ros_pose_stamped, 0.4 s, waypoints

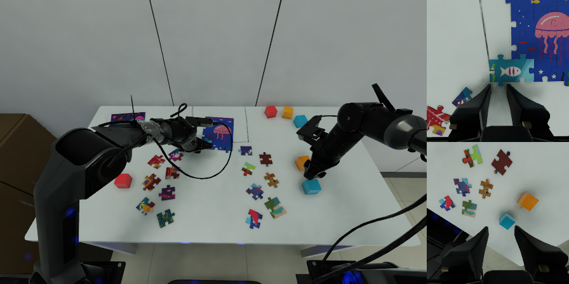R 267 -296 127, -2 0 -100, 67 -74 -1, 52. L 423 87 13, 31 -3 -95, -13 -99 -2, 31. Camera 9 0 617, 60 1 -80, 0 -100 -1
right_pose: {position: {x: 0.2666, y: -0.2958, z: 0.1274}, orientation: {x: -0.933, y: -0.359, z: 0.009, w: 0.002}}
right_gripper: {position: 0.0522}
left_pose: {position: {x: 0.4226, y: 0.0873, z: 0.0132}, orientation: {x: 0.985, y: -0.067, z: 0.159, w: 0.003}}
left_gripper: {position: 0.0305}

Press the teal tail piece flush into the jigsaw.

right_pose: {position: {x: 0.2665, y: -0.2959, z: 0.1271}, orientation: {x: -0.933, y: -0.358, z: 0.010, w: 0.001}}
right_gripper: {position: 0.0512}
left_pose: {position: {x: 0.4283, y: 0.0849, z: 0.0265}, orientation: {x: 0.983, y: -0.065, z: 0.173, w: 0.012}}
left_gripper: {position: 0.0310}
